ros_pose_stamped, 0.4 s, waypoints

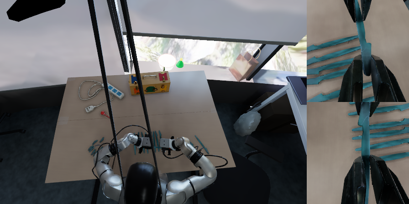R 235 -85 71, -4 59 -81, 100 4 -2, 9. L 231 -15 68, -8 -76 -64, -100 8 3, 10. Camera 42 -28 1021, 47 3 -88, 9 -100 1
right_pose: {position: {x: 0.2353, y: -0.0853, z: 0.0711}, orientation: {x: -0.660, y: -0.685, z: -0.207, w: 0.229}}
right_gripper: {position: 0.0092}
left_pose: {position: {x: 0.2314, y: -0.0148, z: 0.0679}, orientation: {x: 0.619, y: -0.662, z: 0.277, w: 0.319}}
left_gripper: {position: 0.0099}

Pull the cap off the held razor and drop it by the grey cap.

right_pose: {position: {x: 0.2468, y: -0.0926, z: 0.0656}, orientation: {x: -0.772, y: -0.554, z: -0.230, w: 0.210}}
right_gripper: {position: 0.0000}
left_pose: {position: {x: 0.2326, y: 0.0873, z: 0.0784}, orientation: {x: 0.657, y: -0.628, z: 0.288, w: 0.301}}
left_gripper: {position: 0.0000}
